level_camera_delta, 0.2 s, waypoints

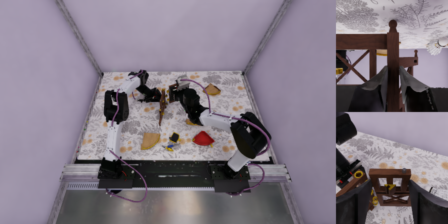R 27 647 543, -39 6 92, 92 0 39, 59. L -51 778 552, 63 77 -14, 22 0 98, 18. Camera 858, -2 86 51, 100 2 0

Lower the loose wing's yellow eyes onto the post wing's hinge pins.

R493506502499501500459 L500500500500500500482
